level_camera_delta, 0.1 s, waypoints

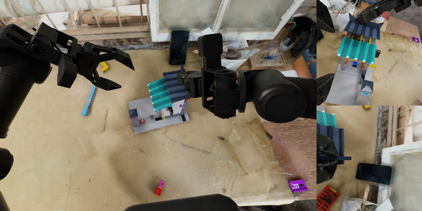R 90 514 343, -21 70 68, 97 6 24, 8. L -97 503 320, 75 66 -2, -62 68 -39, 79. Camera 718, 0 91 40, 100 0 0

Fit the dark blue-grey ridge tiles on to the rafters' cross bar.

R487501497507500469492 L500500500500500500499
